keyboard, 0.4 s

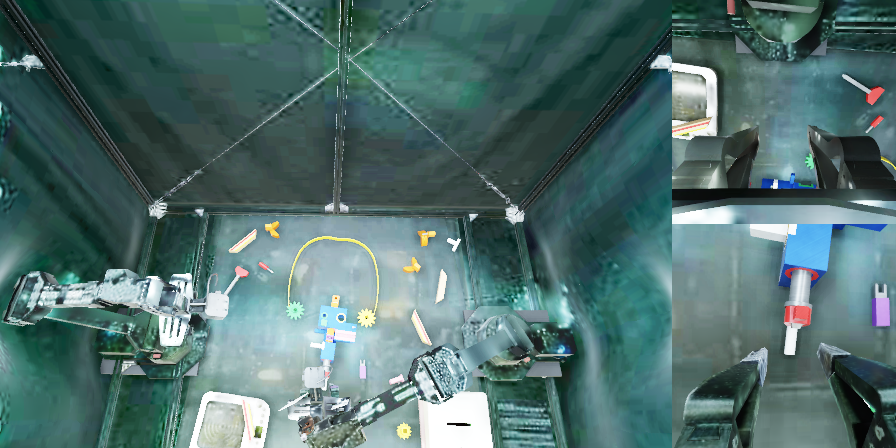R -14 1160 92, 7 82 56, 99 -11 4, 35. L -314 955 229, 8 100 1, -1 -1 100, 40. Camera 1231, 2 90 44, 100 -2 0

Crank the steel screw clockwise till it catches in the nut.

R> f9 s1 e5 j4
